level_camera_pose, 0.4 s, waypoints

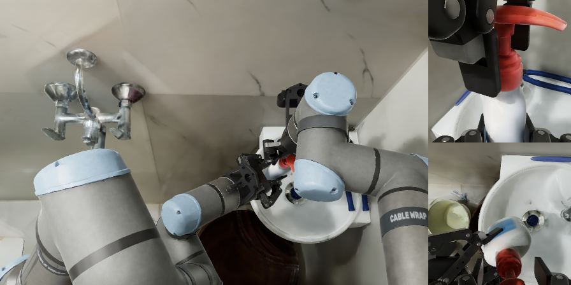R 213 858 311, 0 100 0, 100 0 6, 58. L 206 935 310, 76 45 47, 49 8 -87, 40. Camera 1051, 5 93 38, 100 -6 0
R553715328500600500600500506058 L552734327576545547549508413040

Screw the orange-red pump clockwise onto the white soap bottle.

R554693328500600500600500507058 L552734327576545547549508413001
